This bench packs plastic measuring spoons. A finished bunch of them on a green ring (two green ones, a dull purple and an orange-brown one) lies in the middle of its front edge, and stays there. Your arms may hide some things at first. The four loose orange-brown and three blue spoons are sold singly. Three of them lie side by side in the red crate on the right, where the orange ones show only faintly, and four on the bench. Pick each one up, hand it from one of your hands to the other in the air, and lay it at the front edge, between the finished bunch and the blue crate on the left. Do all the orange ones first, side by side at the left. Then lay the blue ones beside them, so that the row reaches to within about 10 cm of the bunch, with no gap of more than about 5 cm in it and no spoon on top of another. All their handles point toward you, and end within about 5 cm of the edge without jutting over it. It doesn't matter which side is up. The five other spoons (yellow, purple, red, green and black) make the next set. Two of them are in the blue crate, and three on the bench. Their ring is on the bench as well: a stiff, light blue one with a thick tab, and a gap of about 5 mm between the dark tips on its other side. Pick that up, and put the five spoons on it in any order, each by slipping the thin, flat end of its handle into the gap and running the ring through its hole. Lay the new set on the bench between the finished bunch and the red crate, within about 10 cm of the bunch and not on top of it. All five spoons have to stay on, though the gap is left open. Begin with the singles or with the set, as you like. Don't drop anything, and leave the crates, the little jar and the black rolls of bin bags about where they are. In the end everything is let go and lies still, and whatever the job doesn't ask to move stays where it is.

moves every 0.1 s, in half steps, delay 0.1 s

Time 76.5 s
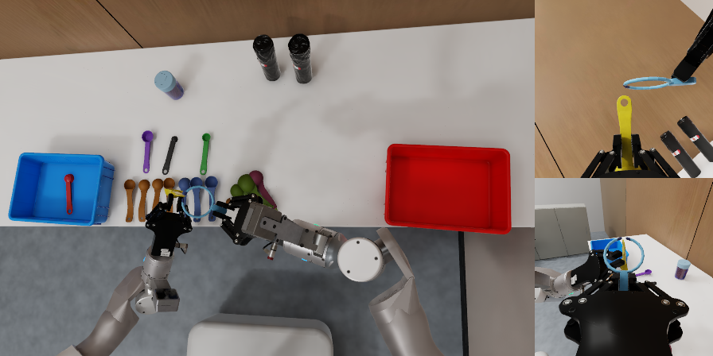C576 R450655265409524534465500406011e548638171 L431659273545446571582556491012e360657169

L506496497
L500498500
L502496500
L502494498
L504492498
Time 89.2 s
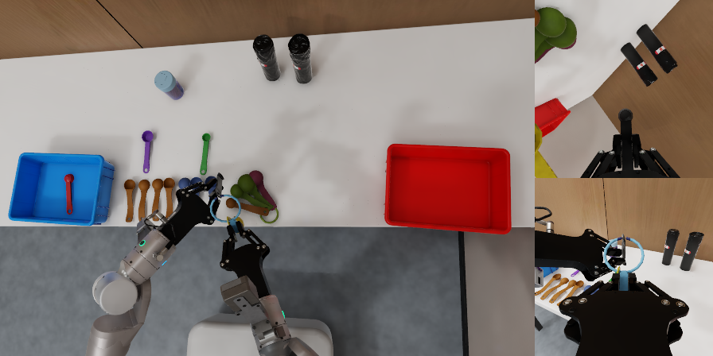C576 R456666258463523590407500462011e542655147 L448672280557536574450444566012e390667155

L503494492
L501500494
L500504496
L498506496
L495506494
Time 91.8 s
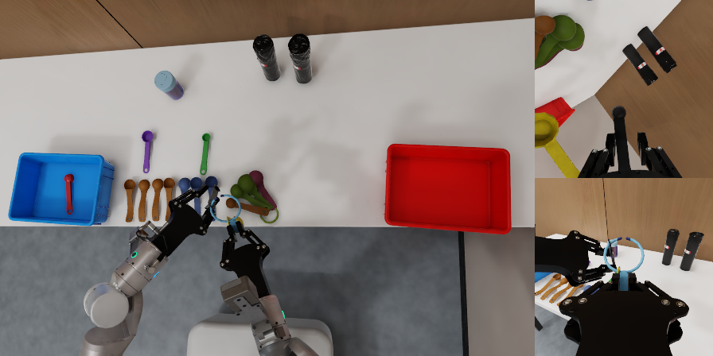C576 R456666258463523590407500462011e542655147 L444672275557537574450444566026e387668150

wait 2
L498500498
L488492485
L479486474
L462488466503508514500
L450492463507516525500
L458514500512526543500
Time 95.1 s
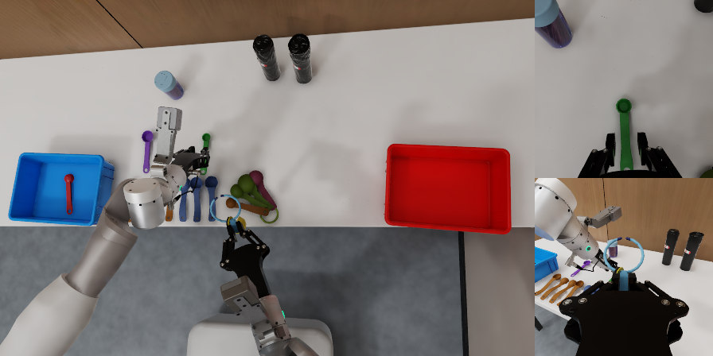C576 R456666258463523590407500462011e542655147 L425705307507581558599500488026e379634202

hold
hold
hold
hold
hold
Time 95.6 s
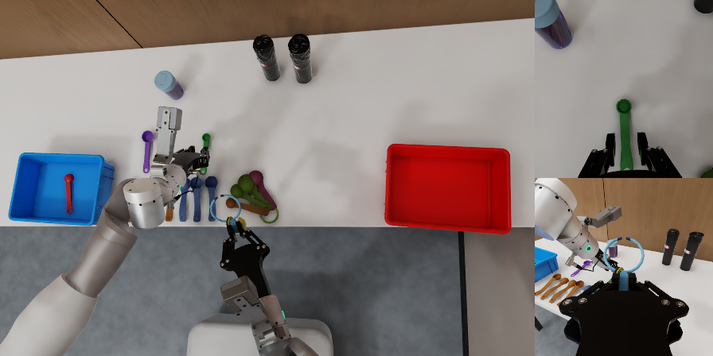C576 R456666258463523590407500462011e542655147 L425705307507581558599500488026e379634202

hold
hold
hold
hold
hold
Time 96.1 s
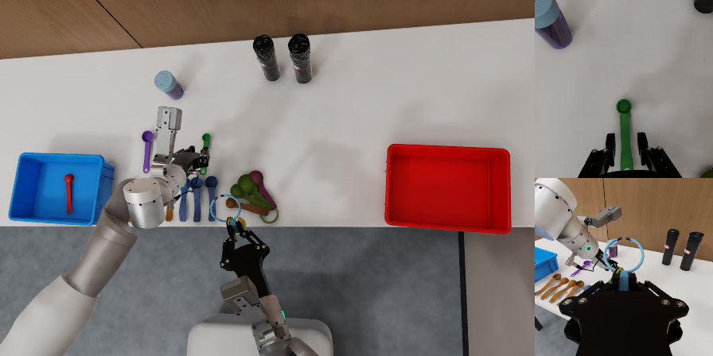C576 R456666258463523590407500462011e542655147 L425705307507581558599500488026e379634202

hold
hold
hold
hold
hold
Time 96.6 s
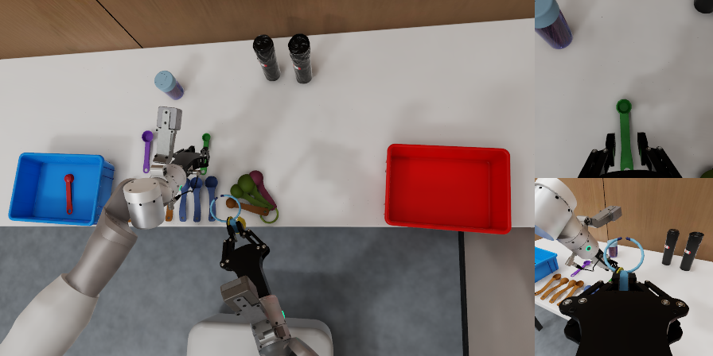C576 R456666258463523590407500462011e542655147 L425705307507581558599500488026e379634202

hold
hold
hold
hold
hold
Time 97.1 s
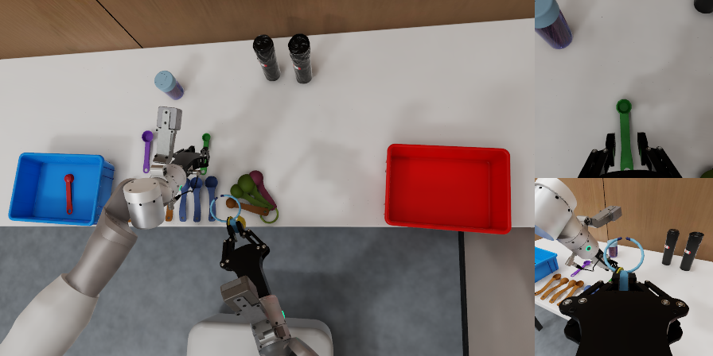C576 R456666258463523590407500462011e542655147 L425705307507581558599500488026e379634202

hold
hold
hold
hold
hold
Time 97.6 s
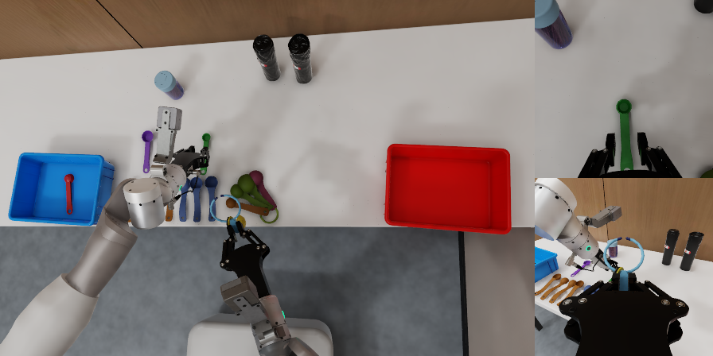C576 R456666258463523590407500462011e542655147 L425705307507581558599500488026e380633202

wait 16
L501510508
L500520516
L502532516500498500500
L502540516
L503536508
L502526502
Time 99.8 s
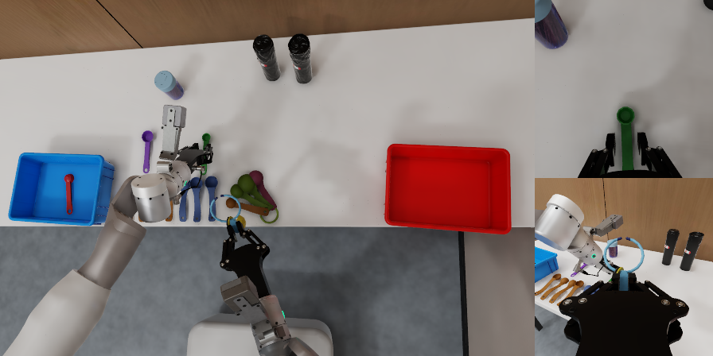C576 R456666258463523590407500462011e542655147 L425713311507581558599500489026e388632203

L502516500500500502473
L502508498500500502473
L502502500500500500486
L502502500500500500489
L502500498500500500489
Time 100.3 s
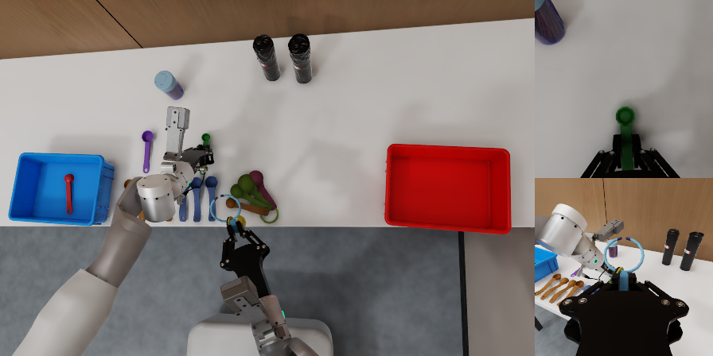C576 R456666258463523590407500462011e542655147 L425714311506581559599501489012e391631203

L502500498500500500489
L499486494497496494490
L501472492497492490490
L507456485493482471490
L514452475487472453490
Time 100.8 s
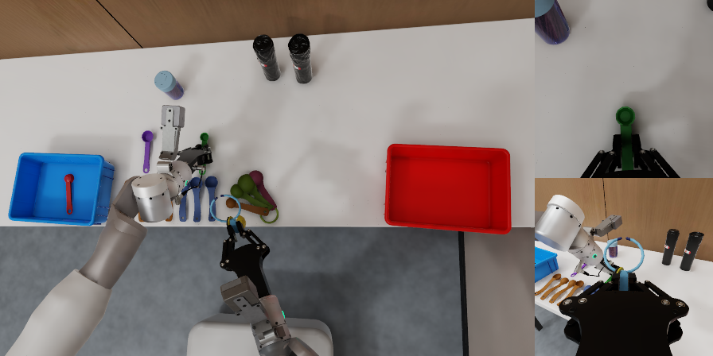C576 R456666258463523590407500462011e542655147 L426710310509581557600493494012e386633202

L507456471484466445490
L511464467484464441490
L511468465484462441490
L509470465484462441490
L511472465484462439490
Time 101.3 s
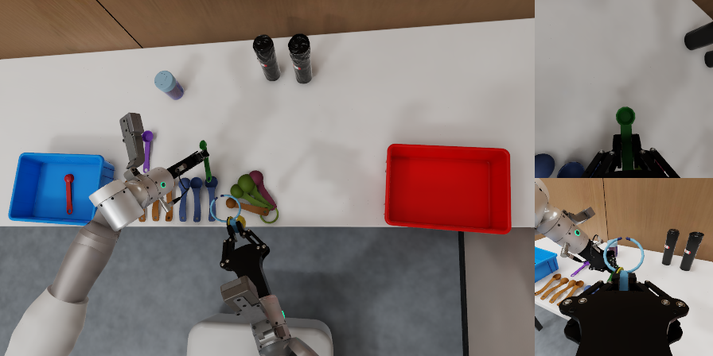C576 R456666258463523590407500462011e542655147 L430699302534578552580447528012e374643194

L508474463484462439490
L508474463482462441490
L508474463482462441490
L512472463484462439490
L512474461482462439490
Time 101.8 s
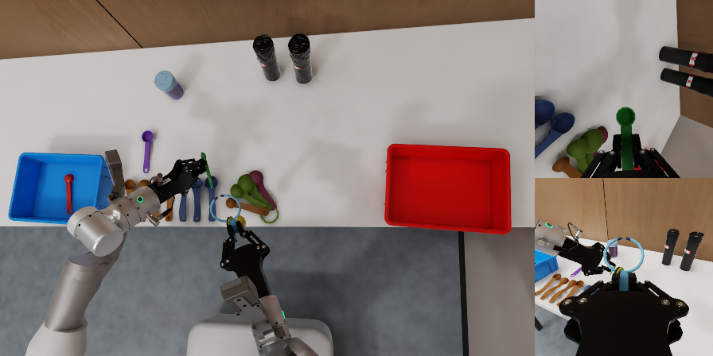C576 R456666258463523590407500462011e542655147 L434691294554561558526423558012e373655179

L512472461482462439490
L514470460484462439490
L520470462484464443490
L526468463484466445490e577526424
L538462474490478463490e565514449
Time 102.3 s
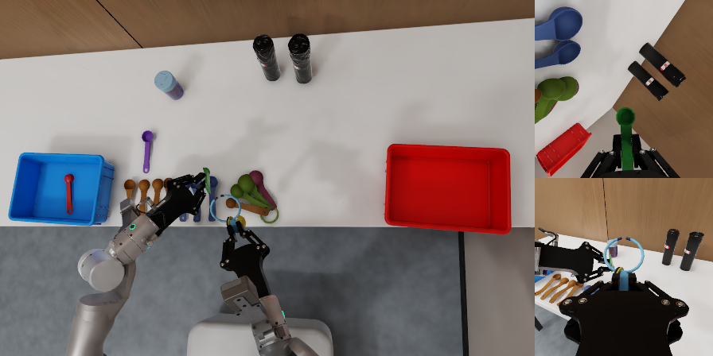C576 R456666258463523590407500462011e542655147 L438682285559540570464435567012e382665161

L546464481494490480490
L539466492499496492490
L532478495
L514488497
L506492499e490500503
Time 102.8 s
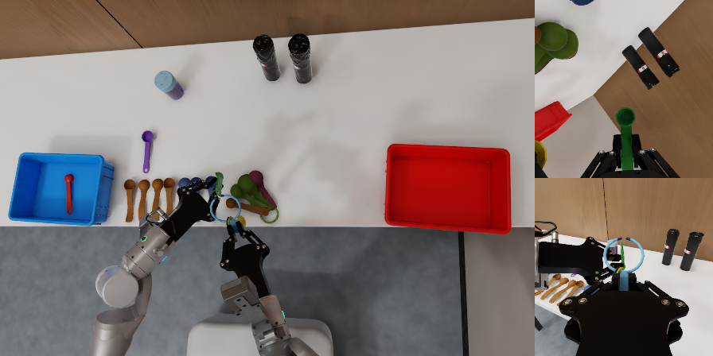C576 R456666258463523590407500462011e542655147 L447676282559535573450444566012e392667155

L500496500e488500503
hold
L500496500
L500496500
hold
hold
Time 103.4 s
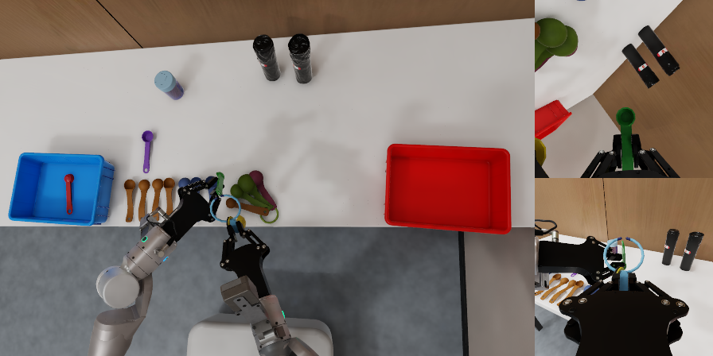C576 R456666258463523590407500462011e542655147 L447676282559534573450444566012e391667155

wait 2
L502496498
L504492498502502500490
L505490493
L505490491
L503490492
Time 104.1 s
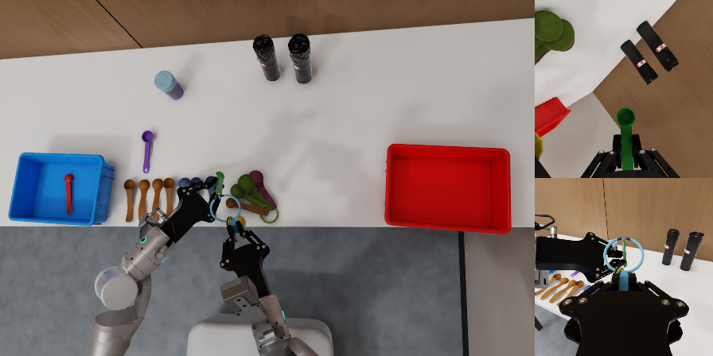C576 R456666258463523590407500462011e542655147 L448673281559533573451443566012e391667155

L503490490
L505492491
L505496493e490500499
L504500496e490500501
hold
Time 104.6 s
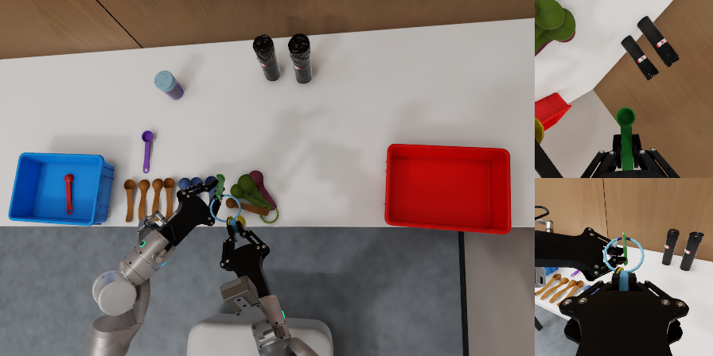C576 R456666258463523590407500462011e542655147 L449671279560534573451443566012e390667154

L496502498
L494502497
L489502493
L485504491
L485506489
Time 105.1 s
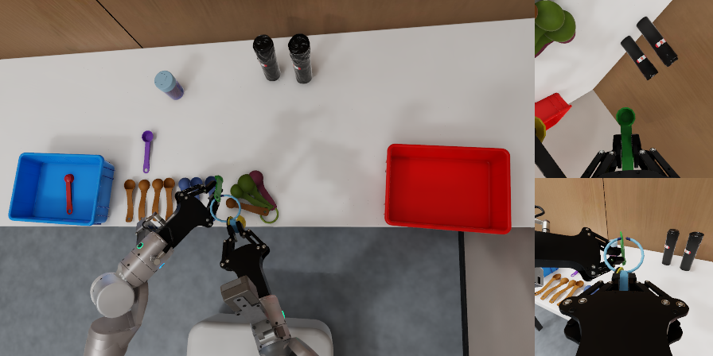C576 R456666258463523590407500462011e542655147 L447671279559533573451443566012e389667154

L485508487
L487508487
L489510487
L493508493
L496504496
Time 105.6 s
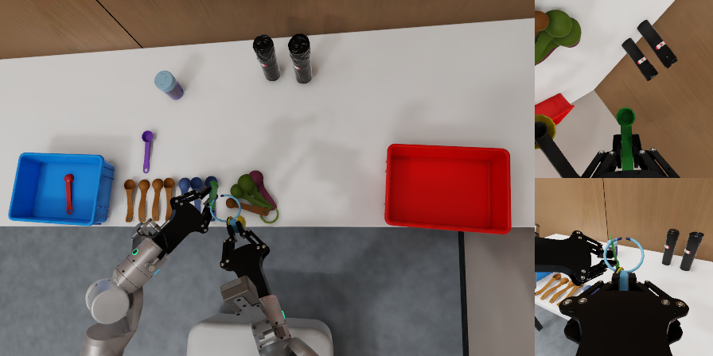C576 R456666258463523590407500462011e542655147 L445672276559533573451443566012e388668151

hold
L498502498
L498504498
L498504498
hold
hold
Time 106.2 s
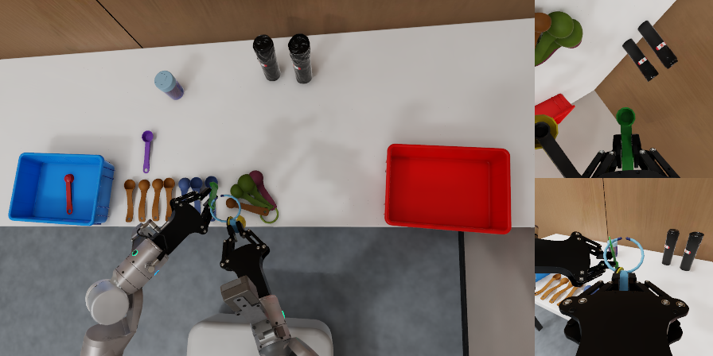C576 R456666258463523590407500462011e542655147 L445672276559534573451443566012e388668150

hold
hold
L500500500500500500516
L500500500500500500516
L500500500500500500512
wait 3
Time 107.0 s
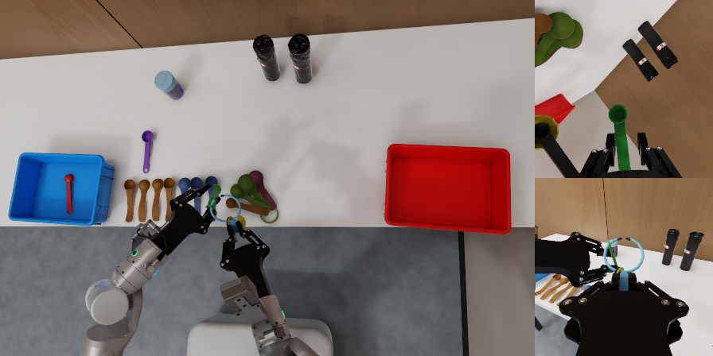C576 R456666258463523590407500462011e542655147 L445672276559534573451443566026e387668150

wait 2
L498500498
L489494489
L482490478
L458486462500504504500
L439484452501506508500
L409500475505514528500e449496493
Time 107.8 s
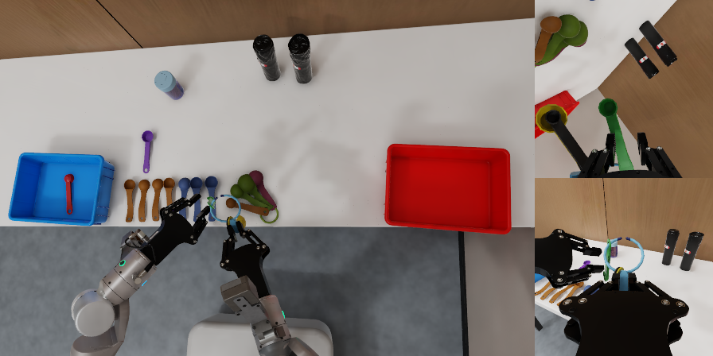C576 R456666258463523590407500462011e542655147 L439670270561535572453443567026e383668147

L393518497506526544500e439490528
L374522523509528553500
L368526531510532559500
L369528533510534559500e416462565
L369526533510532559500e427456558
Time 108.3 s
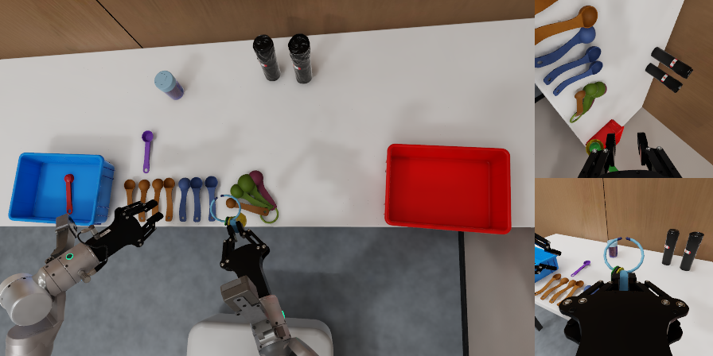C576 R456666258463523590407500462011e542655147 L407678270557560556508428569026e362662156

L372526531510532557500
L372528529510534557500
L372530529508534560500
L372530529508534560500
L376528528508534558500
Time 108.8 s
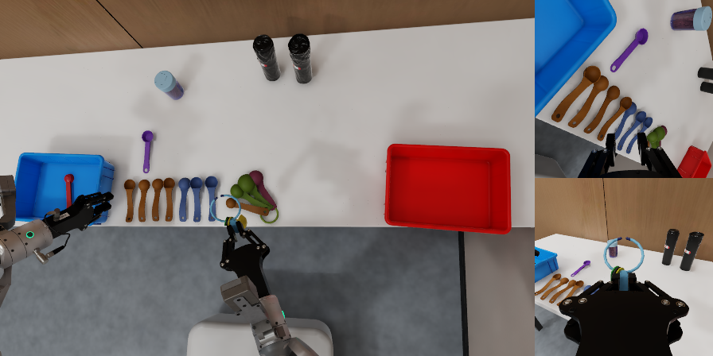C576 R456666258463523590407500462011e542655147 L378685276538579548559440554026e346650166

L376528528508534556500e452440527
L380528526508534556500e454440521
L376532522508532558500
L398536520505528548500
L413540515502524540500
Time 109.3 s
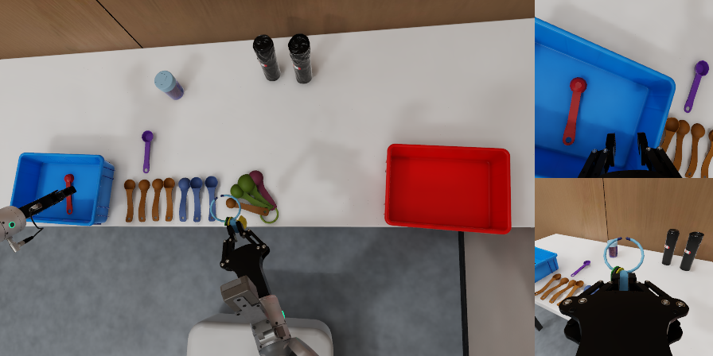C576 R456666258463523590407500462011e542655147 L346694283508588548594478526026e336637172

L435540511503520530500e479462510
L450540507502514522500e485470508
L464530504500508516500
L482518504499504510500
L494508505
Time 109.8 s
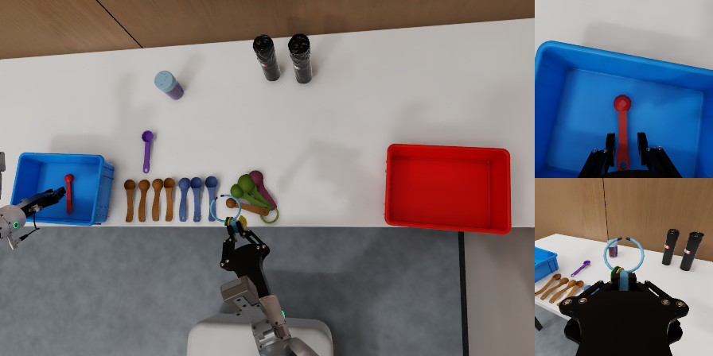C576 R456666258463523590407500462011e542655147 L331703285494587549599499513026e333631174

L504504502
L504500502
L504500502
L504500502
L504500500
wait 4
L501512508500502500500
L499524514500504498500
L498534516
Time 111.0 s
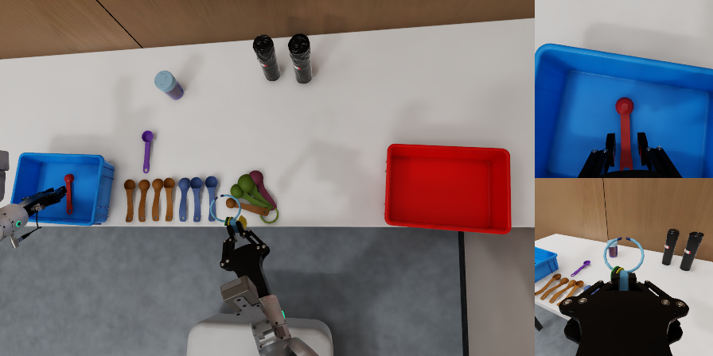C576 R456666258463523590407500462011e542655147 L331706287495587549599500510026e334631176

L496540517502502500500
L501536510
L500526504
L498514502500498500474
L498506502500498500474
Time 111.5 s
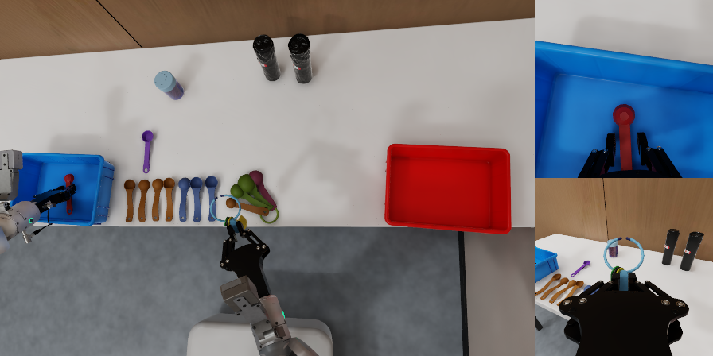C576 R456666258463523590407500462011e542655147 L331713289496587550600500509020e337632179

L500502500500500500487
L500502500500500500489
L498502500500500500489
L500500500500500500489
L502484500
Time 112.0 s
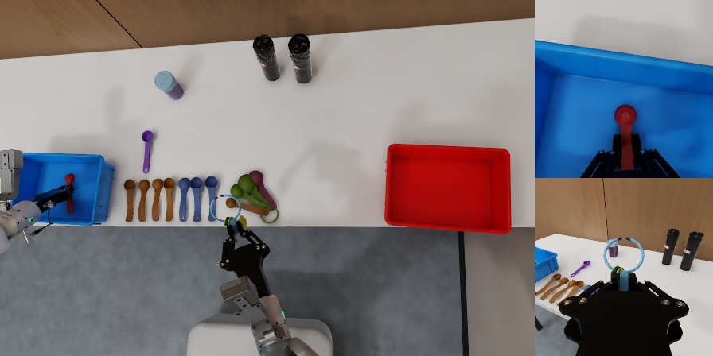C576 R456666258463523590407500462011e542655147 L331714289496586550600499509012e337632179

L504468500500498498490
L512432501499494492490
L520408498499492488490
L559406502499484470490
L590420497495474454490
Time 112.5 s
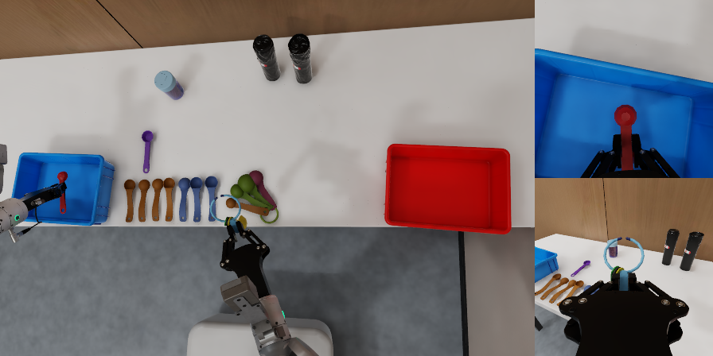C576 R456666258463523590407500462011e542655147 L337700288501588548598491515012e336632178

L620448496492470444490
L630472495492466439490e522530498
L634486493492464437490e517528490
L621490488488466443490
L629490487488466439490
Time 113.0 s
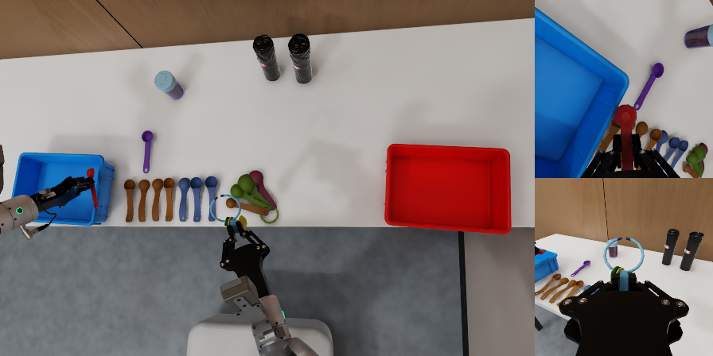C576 R456666258463523590407500462011e542655147 L368689287533582546571446545012e342640176

L632488489490466439490
L629490487490466439490e575576466
L631490487490466437490e599584460
L637488486489464433490
L635488486489464435490
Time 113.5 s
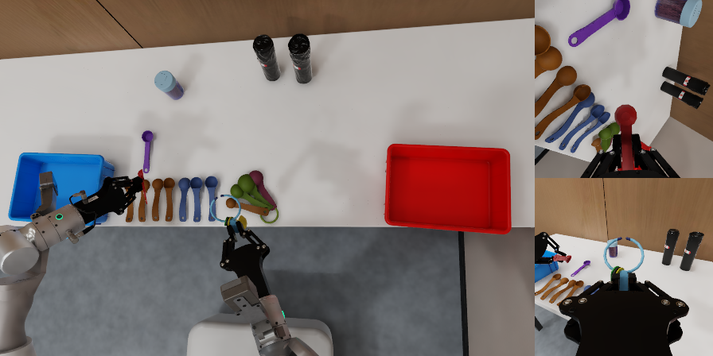C576 R456666258463523590407500462011e542655147 L403685285558560555514426566012e359656169

L629488487490466437490e631554447
L627488487490468439490e643544443
L615482488491472447490
L599482488492478459490
L578476492496486476490
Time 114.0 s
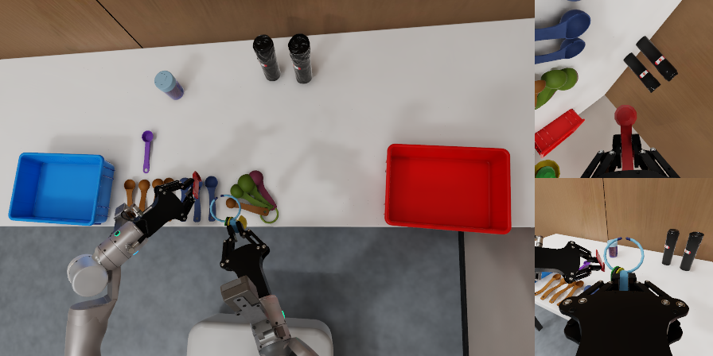C576 R456666258463523590407500462011e542655147 L434681283565532569458439567012e387667157

L565474491497494488490
L542474496e502500500
L528482497e486500503
L508496499
L502496502
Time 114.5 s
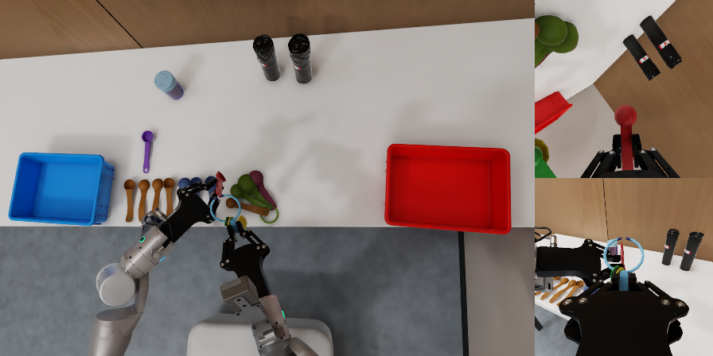C576 R456666258463523590407500462011e542655147 L447676281564528571450444567012e393667154

L496496502
L496498502
L496498502
L496498502
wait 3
L500496500
L502492500500502502490
L504492500
L504492500
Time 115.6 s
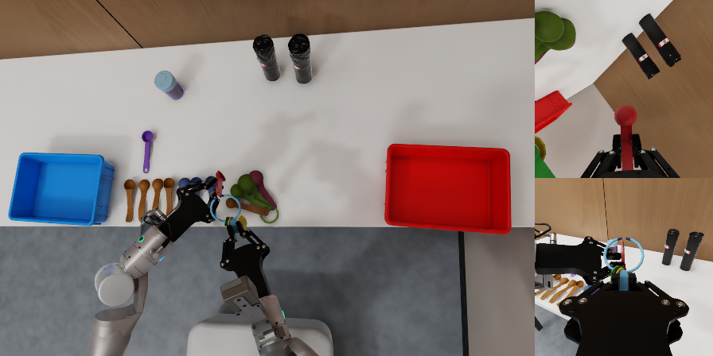C576 R456666258463523590407500462011e542655147 L447675281564528571451444567012e393667154

L504496498e488500501
L504496496e486502499
L501494494
L503490492
L505492489
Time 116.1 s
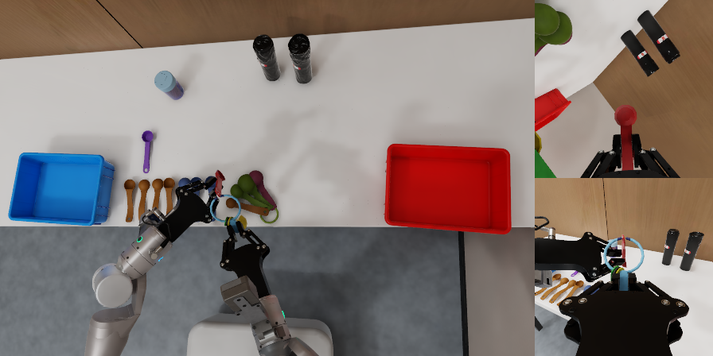C576 R456666258463523590407500462011e542655147 L447672281564528571451443566012e391667155

L505496489
L505498491
L503500494
L502502496
L502504496
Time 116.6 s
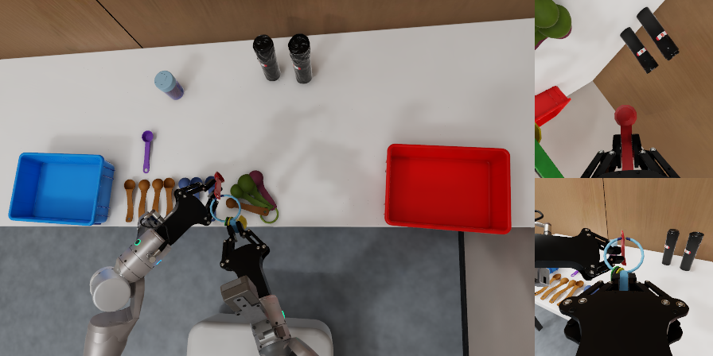C576 R456666258463523590407500462011e542655147 L448671280564528571451443566012e391667154

L495504492
L491506489
L485508487
L484508485
L486510485
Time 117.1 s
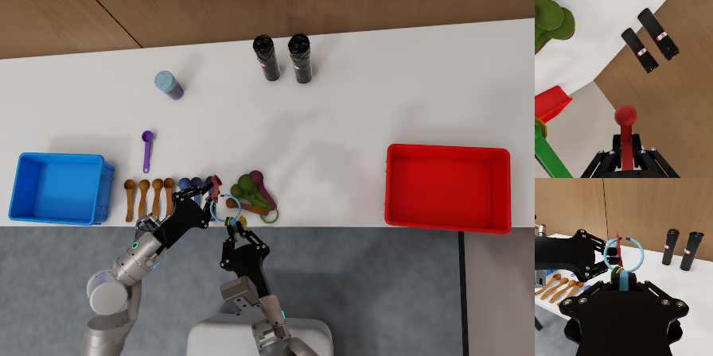C576 R456666258463523590407500462011e542655147 L446671278564528571451443567012e390667152

L488510485
L493508491
L497506494
L500504498
L498502498
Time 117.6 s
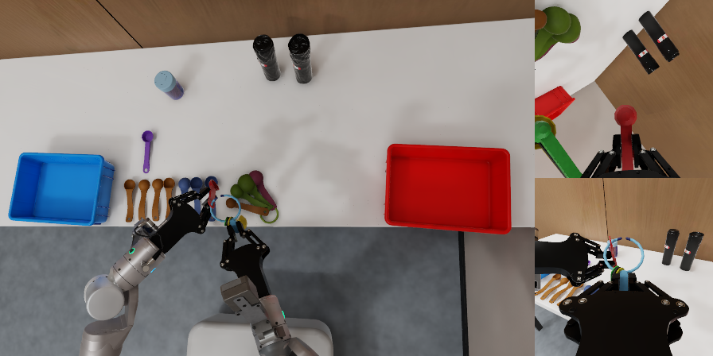C576 R456666258463523590407500462011e542655147 L444672276564529571451444567012e389668150

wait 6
L500500500500500500515
L500500500500500500515
L500500500500500500512
hold
hold
hold
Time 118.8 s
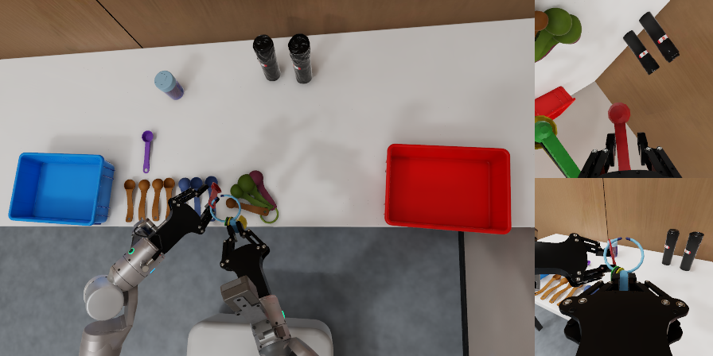C576 R456666258463523590407500462011e542655147 L444672276564529571451444567026e389668150

hold
L500500498
L498500496
L486496485
L475490474
L450492467503506512500
L428498465506512523500
L424516504514522543500
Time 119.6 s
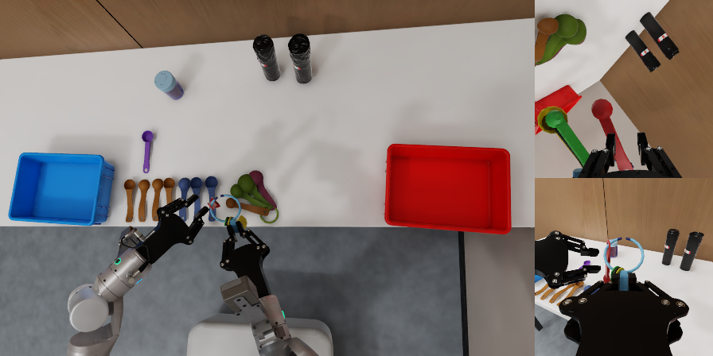C576 R456666258463523590407500462011e542655147 L437671270566531569457440568026e384668148

L434536539518530557500e443484572
L438538559518532562500e457476591
L442532560518532559500
L440532560518534561500
L439536558518534562500
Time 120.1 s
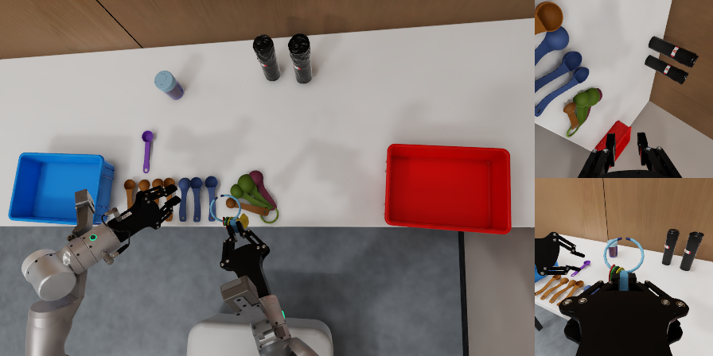C576 R456666258463523590407500462011e542655147 L421681278562555557513422561026e369662163

L441536558518534562500
L443534558518534561500
L441534558518534561500
L441534558518534561500
L443534558518534561500
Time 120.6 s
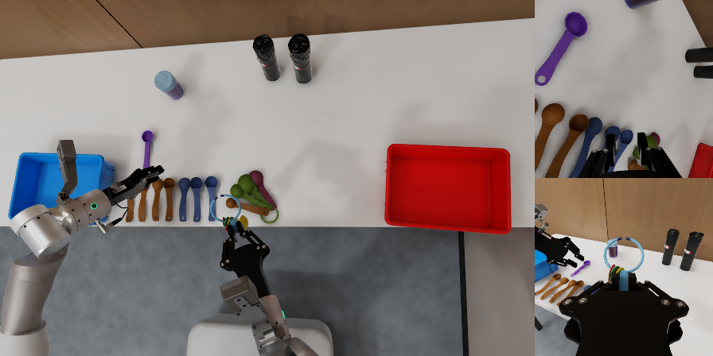C576 R456666258463523590407500462011e542655147 L405692292540576551571439535026e360650181

L443534556518534561500
L445534554516532559500
L447532552516532557500
L458524542513526547500
L465518534510518537500
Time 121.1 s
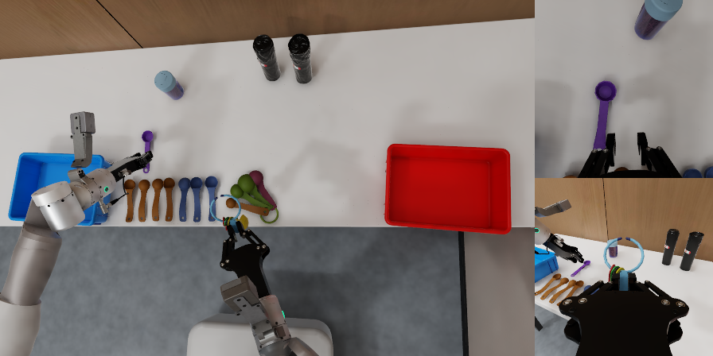C576 R456666258463523590407500462011e542655147 L390702306513582556598482502026e359638192

L480512524507514525500
L492510517504512516500
L497504510503506508500
L500498504
L504498502
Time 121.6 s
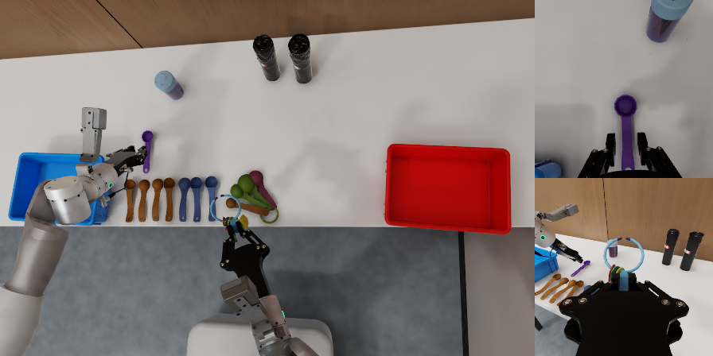C576 R456666258463523590407500462011e542655147 L385705310505581558600500493026e361634196

L504498502
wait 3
L503508510
L504518516
L504532518
L504540518
L501536510
